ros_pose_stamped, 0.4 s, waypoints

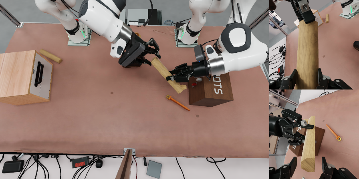R 510 124 436, 13 75 -65, 21 -66 -72, 57. L 571 203 386, 1 -86 -52, -83 28 -49, 46. Camera 836 32 936, -32 -1 -95, -2 100 0
right_pose: {position: {x: 0.5103, y: 0.1238, z: 0.4360}, orientation: {x: -0.906, y: -0.070, z: -0.105, w: 0.405}}
right_gripper: {position: 0.0566}
left_pose: {position: {x: 0.5709, y: 0.2028, z: 0.3858}, orientation: {x: 0.410, y: -0.768, z: 0.438, w: 0.224}}
left_gripper: {position: 0.0456}

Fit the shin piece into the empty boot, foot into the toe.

right_pose: {position: {x: 0.5159, y: 0.1296, z: 0.4350}, orientation: {x: -0.904, y: -0.068, z: -0.104, w: 0.409}}
right_gripper: {position: 0.0569}
left_pose: {position: {x: 0.5707, y: 0.2028, z: 0.3853}, orientation: {x: 0.410, y: -0.768, z: 0.438, w: 0.225}}
left_gripper: {position: 0.0050}
